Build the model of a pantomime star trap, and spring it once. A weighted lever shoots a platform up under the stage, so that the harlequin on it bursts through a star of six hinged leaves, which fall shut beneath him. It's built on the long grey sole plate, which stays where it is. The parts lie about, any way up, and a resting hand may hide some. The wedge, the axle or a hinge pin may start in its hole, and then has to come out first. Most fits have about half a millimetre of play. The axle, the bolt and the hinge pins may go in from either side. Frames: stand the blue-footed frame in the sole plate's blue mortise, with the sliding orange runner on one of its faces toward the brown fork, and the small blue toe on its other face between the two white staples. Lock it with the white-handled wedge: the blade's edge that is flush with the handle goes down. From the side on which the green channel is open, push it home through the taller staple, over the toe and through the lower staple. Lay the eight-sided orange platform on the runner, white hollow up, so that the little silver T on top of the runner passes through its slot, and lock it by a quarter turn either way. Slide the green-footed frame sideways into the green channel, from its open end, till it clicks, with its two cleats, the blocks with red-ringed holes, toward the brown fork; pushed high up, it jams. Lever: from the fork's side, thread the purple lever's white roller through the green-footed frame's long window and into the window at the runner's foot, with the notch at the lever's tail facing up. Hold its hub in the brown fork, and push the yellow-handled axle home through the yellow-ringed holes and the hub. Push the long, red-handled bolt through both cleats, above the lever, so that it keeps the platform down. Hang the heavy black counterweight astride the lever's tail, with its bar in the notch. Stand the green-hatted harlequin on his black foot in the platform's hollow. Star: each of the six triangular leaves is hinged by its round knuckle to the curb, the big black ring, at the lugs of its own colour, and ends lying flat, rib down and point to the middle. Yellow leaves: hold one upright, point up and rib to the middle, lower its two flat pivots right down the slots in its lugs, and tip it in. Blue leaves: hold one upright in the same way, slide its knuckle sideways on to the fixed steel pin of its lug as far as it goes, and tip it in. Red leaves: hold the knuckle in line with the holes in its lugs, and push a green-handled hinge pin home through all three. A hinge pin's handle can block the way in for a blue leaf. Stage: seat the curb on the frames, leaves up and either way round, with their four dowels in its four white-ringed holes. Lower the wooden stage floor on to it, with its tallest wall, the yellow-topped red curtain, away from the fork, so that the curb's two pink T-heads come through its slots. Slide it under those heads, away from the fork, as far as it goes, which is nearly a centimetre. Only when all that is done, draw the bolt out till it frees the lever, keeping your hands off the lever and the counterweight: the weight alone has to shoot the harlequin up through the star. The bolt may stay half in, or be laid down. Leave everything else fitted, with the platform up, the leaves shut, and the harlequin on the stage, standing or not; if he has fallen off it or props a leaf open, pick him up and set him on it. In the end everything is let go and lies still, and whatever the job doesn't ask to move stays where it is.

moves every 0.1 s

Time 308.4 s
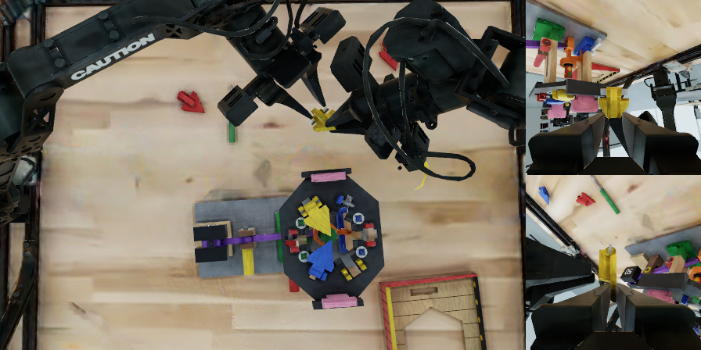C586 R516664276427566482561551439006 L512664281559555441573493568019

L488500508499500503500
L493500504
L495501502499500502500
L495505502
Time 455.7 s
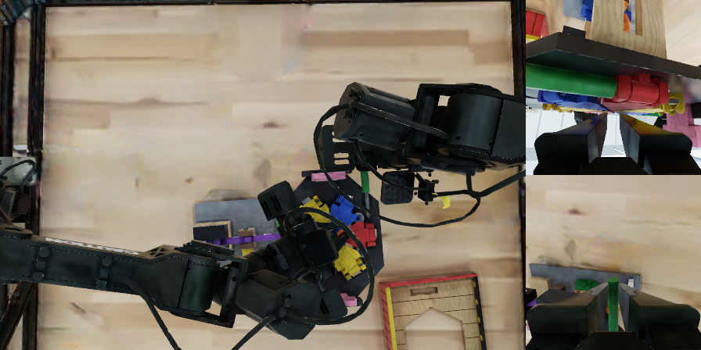C586 R529677269474597499596526506010 L523674241576557532459504591013

hold
R500500499
R501500498
R501500497
R501500497500501500491
R501500497
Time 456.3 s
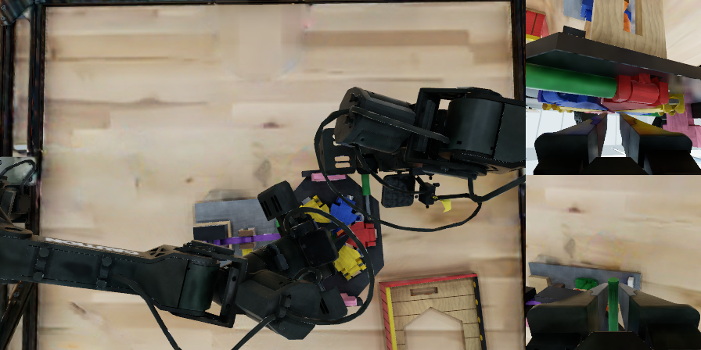C586 R530677268474597499596526506010 L523674241576557532459504591013

R500500497
R500500497
R501500497
R501500497
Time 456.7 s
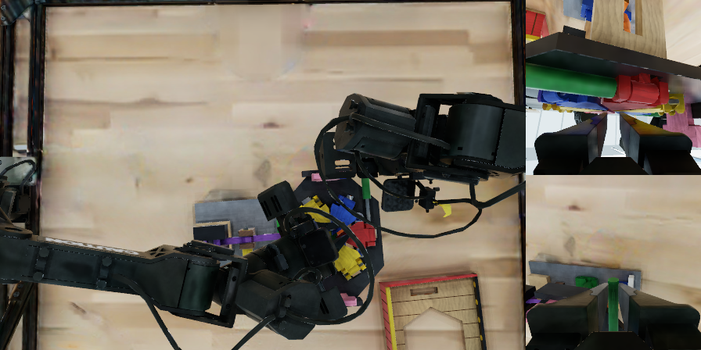C586 R530677266474597499596526506010 L523674241576557532459504591013

R500500497
R500500497
R501500497
R500500496
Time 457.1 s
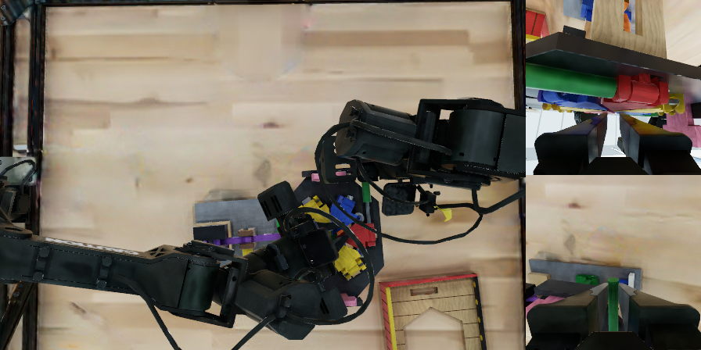C586 R530677265474597499596526506010 L523674241576557532459504591013

R500501497
R500500497
R501500497
R501500496
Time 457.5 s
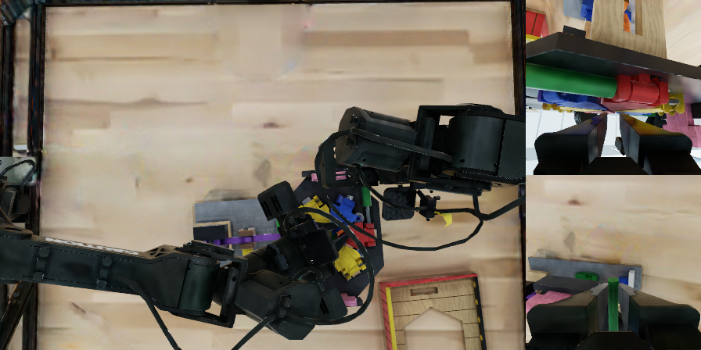C586 R530677264474597499596526506010 L523674241576557532459504591013

R501500496
R500501496
R500500496
R501500496
